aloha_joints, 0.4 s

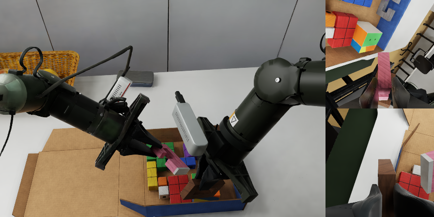R joints 40 89 -53 33 52 -87, 161 -36 177, -18 46 -87, 95 32 -3, 14. L joints -19 99 -52 -67 63 3, 245 43 169, -15 -80 -58, 42 -59 69, 14. Camera -85 41 652, 66 -3 -75, -5 -100 0
[-0.328, 1.727, -0.912, -1.161, 1.092, 0.060, 0.14, 0.704, 1.550, -0.918, 0.576, 0.910, -1.510, 0.14]

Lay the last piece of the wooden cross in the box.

[-0.414, 1.703, -0.919, -1.074, 0.863, -0.583, 0.00, 0.638, 1.650, -1.087, 0.270, 1.044, -0.902, 0.00]
